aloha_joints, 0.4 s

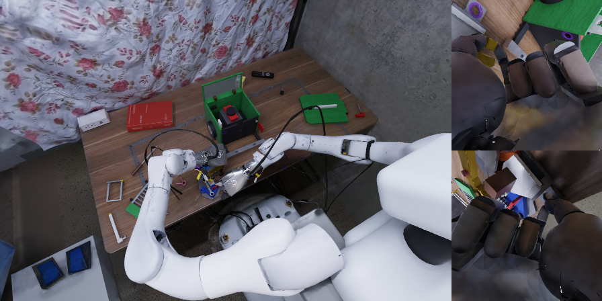R joints -28 -23 -59 -95 -89 46 2, 336 186 8, 34 26 -91, 1 -96 -27, 0, tips -53 -158 224, -56 -164 223, -25 -142 141, -5 -144 132, 11 -151 128. L joints 23 67 45 -105 99 -51 34, 468 179 74, 50 2 -86, 16 -98 7, 12, tips -66 153 213, -67 177 217, -35 149 126, -22 154 116, -3 163 109. Camera 30 341 963, 46 -23 -86, -45 -89 0
[0.407, 1.167, 0.784, -1.831, 1.737, -0.891, 0.585, 0.13, -0.066, 0.153, 0.213, -0.067, 0.177, 0.217, -0.035, 0.149, 0.126, -0.022, 0.154, 0.116, -0.003, 0.163, 0.109, -0.483, -0.406, -1.031, -1.649, -1.562, 0.811, 0.035, 0.00, -0.053, -0.158, 0.224, -0.056, -0.164, 0.223, -0.025, -0.142, 0.141, -0.005, -0.144, 0.132, 0.011, -0.151, 0.128]

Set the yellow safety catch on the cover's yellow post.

[0.412, 1.161, 0.790, -1.826, 1.744, -0.882, 0.587, 0.00, -0.066, 0.153, 0.213, -0.067, 0.177, 0.217, -0.035, 0.149, 0.126, -0.022, 0.154, 0.116, -0.003, 0.163, 0.109, -0.483, -0.406, -1.033, -1.647, -1.562, 0.811, 0.038, 0.00, -0.053, -0.158, 0.225, -0.056, -0.164, 0.223, -0.025, -0.142, 0.141, -0.005, -0.144, 0.132, 0.011, -0.151, 0.128]
